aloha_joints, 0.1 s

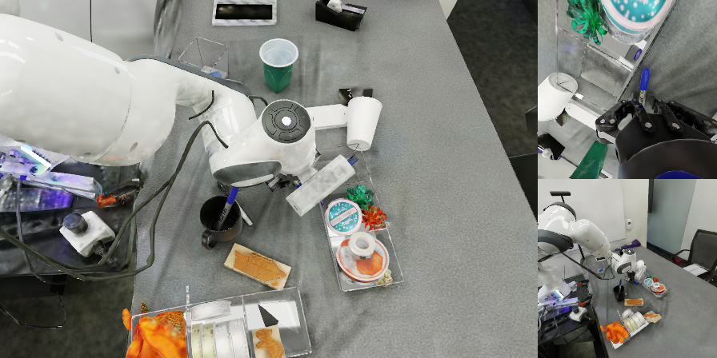R joints -61 51 41 -120 -44 157 -114, 562 -107 17, 14 20 -97, -84 -50 -22, 29. Camera 464 -479 752, 4 45 -89, 100 -8 1
[-1.063, 0.895, 0.712, -2.102, -0.763, 2.748, -1.989, 0.33]

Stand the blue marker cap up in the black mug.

[-0.990, 0.891, 0.688, -2.044, -0.755, 2.619, -1.942, 0.33]
